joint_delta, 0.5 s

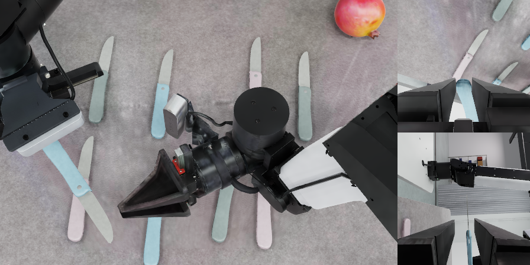R joints 38 118 40 74 -79 90, 175 54 124, -45 89 -2, 4 4 100, 24. L joints -25 100 86 -82 6 131, 263 157 137, -16 -7 -98, 41 -91 0, 20. Camera 2 -15 723, 41 -2 -91, -1 -100 2

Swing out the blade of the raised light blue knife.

R403432374575592496502 L487507502526517350480
